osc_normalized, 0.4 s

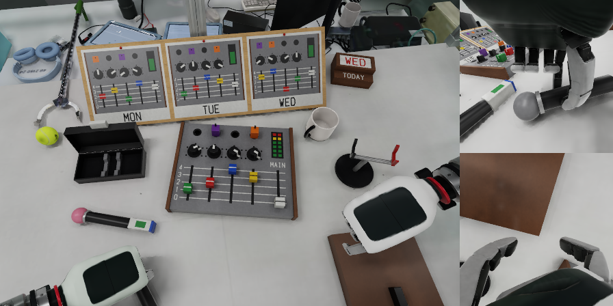R 208 -320 149, 0 0 -100, -26 97 0, 52, tips 30 97 209, 31 163 208, 11 102 144, -14 105 142, -31 108 141. L 191 248 27, 4 2 -100, 49 -87 0, 29, tips -30 97 212, -32 141 212, -14 98 148, 10 103 143, 26 109 141. Camera 157 -4 779, 46 -5 -89, -12 -99 0

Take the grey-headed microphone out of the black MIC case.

[0.000, 0.000, 0.000, 0.000, 0.000, 0.000, -0.13, 0.000, 0.000, 0.000, 0.000, 0.000, 0.000, 0.000, 0.000, 0.000, 0.000, 0.000, 0.000, 0.000, 0.000, 0.000, -0.002, -0.001, -0.007, 0.000, 0.000, 0.000, -0.21, 0.000, 0.000, 0.000, -0.001, 0.006, 0.002, 0.000, 0.000, 0.000, 0.000, 0.000, 0.000, 0.000, 0.000, 0.000]
